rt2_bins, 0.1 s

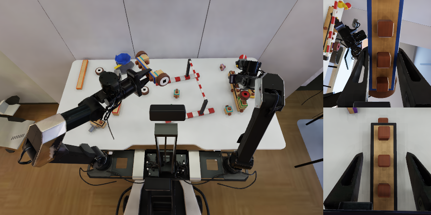R 474 -386 37, 70 3 -71, 4 -100 0, 54. L 268 74 312, 71 -69 -14, 22 3 97, 31. Camera -173 1 859, 47 3 -88, 3 -100 -2

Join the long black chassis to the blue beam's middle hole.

0 129 128 127 128 128 128 113 128 128 128 128 128 128 255
